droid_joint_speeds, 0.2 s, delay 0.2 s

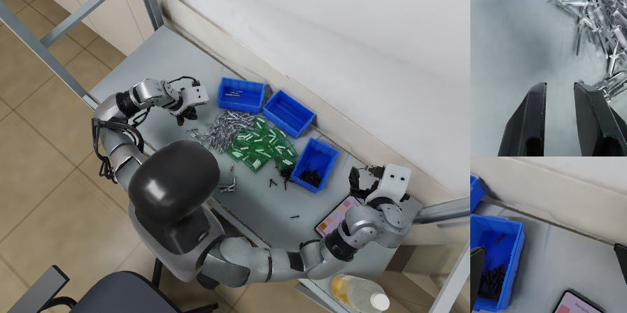R joints -67 -57 -9 10 -13 75 86, 374 -259 208, 71 37 -60, 44 -90 -4, 82. L joints -33 80 6 -24 -71 92 -17, 241 228 63, 32 -22 -92, -56 -83 0, 17. Camera 30 -128 881, 23 20 -95, 67 -74 0

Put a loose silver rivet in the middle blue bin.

[0.00, 0.00, 0.00, 0.00, 0.00, 0.00, 0.00, 0.00, -0.14, 0.02, -0.28, 0.00, -0.21, 0.00, 0.22, 0.80]
